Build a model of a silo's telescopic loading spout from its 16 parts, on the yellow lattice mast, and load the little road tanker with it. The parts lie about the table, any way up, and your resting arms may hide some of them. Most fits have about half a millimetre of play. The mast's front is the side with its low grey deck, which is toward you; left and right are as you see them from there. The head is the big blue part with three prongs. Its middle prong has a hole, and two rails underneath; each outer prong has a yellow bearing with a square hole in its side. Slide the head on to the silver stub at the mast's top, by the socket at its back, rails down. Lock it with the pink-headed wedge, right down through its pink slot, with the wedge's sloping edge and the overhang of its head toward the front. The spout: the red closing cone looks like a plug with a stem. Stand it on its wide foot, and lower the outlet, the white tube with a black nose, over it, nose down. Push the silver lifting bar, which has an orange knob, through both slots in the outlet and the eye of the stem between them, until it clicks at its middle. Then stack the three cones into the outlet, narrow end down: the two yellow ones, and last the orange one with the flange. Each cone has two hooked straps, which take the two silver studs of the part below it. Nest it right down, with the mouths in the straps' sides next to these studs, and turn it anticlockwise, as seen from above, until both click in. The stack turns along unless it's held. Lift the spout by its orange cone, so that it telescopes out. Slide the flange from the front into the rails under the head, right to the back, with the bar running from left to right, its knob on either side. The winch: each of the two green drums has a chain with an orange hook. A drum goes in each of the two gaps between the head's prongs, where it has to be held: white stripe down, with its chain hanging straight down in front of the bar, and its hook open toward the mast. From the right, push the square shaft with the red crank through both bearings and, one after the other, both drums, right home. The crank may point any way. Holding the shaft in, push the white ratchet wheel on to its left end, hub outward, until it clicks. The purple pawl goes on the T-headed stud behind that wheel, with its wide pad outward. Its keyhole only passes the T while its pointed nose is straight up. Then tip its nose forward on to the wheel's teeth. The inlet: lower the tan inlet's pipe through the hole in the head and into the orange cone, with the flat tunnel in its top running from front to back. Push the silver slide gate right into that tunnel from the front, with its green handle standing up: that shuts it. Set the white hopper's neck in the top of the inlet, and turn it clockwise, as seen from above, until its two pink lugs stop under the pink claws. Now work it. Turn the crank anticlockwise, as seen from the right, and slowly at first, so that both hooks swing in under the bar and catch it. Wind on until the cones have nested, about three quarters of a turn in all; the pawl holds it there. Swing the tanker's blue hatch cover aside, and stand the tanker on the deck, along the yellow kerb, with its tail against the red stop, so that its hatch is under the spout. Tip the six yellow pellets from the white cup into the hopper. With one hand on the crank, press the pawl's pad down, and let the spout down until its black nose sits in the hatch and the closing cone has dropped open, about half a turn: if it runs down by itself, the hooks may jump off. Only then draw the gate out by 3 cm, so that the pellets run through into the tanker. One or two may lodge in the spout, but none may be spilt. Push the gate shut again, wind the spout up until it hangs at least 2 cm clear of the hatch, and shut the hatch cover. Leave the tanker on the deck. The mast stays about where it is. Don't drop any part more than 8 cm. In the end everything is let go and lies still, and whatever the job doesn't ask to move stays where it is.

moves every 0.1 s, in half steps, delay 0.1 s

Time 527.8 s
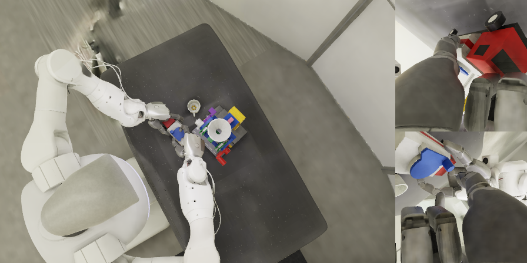C582 R477795289449577539439500421032e502723178 L470812301540581458573500569066e382719334

hold
hold
hold
hold
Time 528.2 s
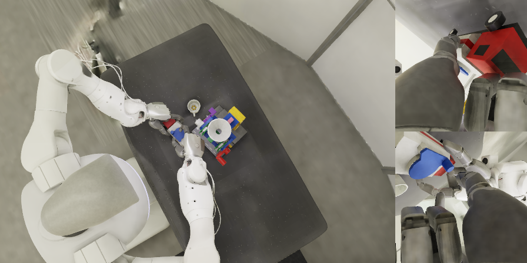C582 R477795289449577539439500421032e502724179 L471812301540581457573500568066e382719334

R495508504
R488514507
R488516507
R491516506
R491514506
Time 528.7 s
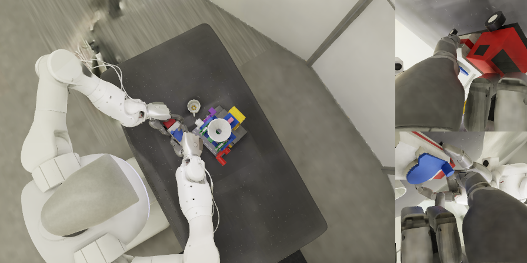C582 R475797290449577539439500420032e502725180 L471812301540581457573500568066e382719334

R493510503
R493508503
R495510504
R495510504
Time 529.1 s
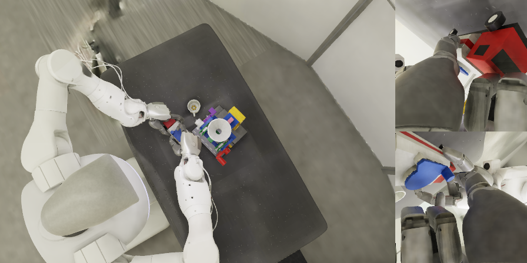C582 R474799291449577539439500420032e502726182 L471812301540581457573500568066e382719334

R493508503
R493508503
R496508502
R496508502
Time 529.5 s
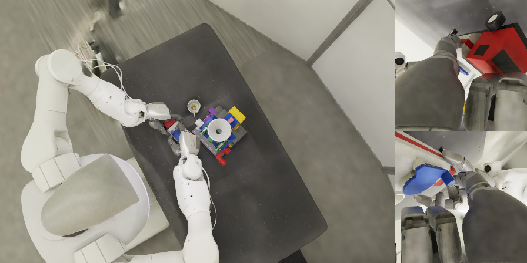C582 R473801291449577539439500420032e501727183 L471812301540581457573500568066e382719334

R496508502
R496506502
R498506503
R498506503500500500495
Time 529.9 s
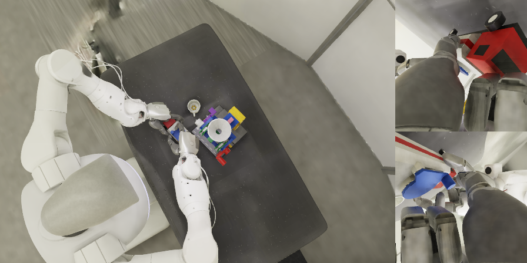C582 R472802292449577539439500420032e501728184 L471812301540581457573500568066e382719334

R495506504500500500495
R493506503500500500495
R496508502
R496508502
